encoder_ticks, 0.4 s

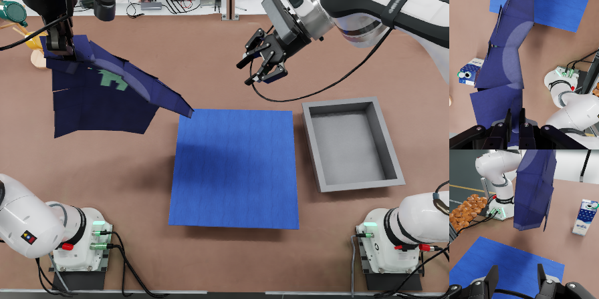R joints 0 -7 36 -117 61 113 -99, 347 -28 430, -28 74 -61, 93 36 1, 52. L joints -37 -15 -9 -81 8 53 38, 258 311 619, -5 27 -96, -98 -19 0, 12. Camera -101 11 1037, 37 2 -93, 1 -100 -2
2052,1970,2455,720,2740,3329,925,52,1627,1879,1941,1122,2143,2648,2485,12

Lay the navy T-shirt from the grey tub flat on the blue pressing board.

2097,1815,2606,578,2835,3708,1100,52,1627,1879,1941,1122,2143,2648,2485,0
